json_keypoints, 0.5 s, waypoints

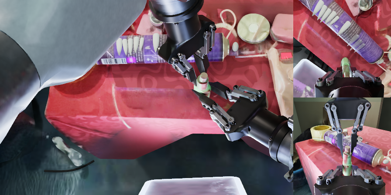R 587 -16 17, 62 68 -39, 74 -67 0, 22. L 591 -12 52, -19 -19 -96, 70 -71 0, 19. Camera 299 2 704, 37 10 -93, 4 -99 -10
{"right": {"points": [513.1, -97.8, 64.6, 572.1, -2.3, 17.4, 602.8, -30.3, 17.3]}, "left": {"points": [613.5, 10.3, 167.9, 604.6, -25.7, 52.1, 577.5, 1.9, 52.1]}}

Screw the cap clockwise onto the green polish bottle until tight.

{"right": {"points": [515.6, -101.1, 63.1, 565.2, 2.6, 15.3, 614.5, -42.3, 15.4]}, "left": {"points": [611.4, 5.6, 168.9, 609.6, -39.6, 53.6, 567.0, 4.8, 53.3]}}
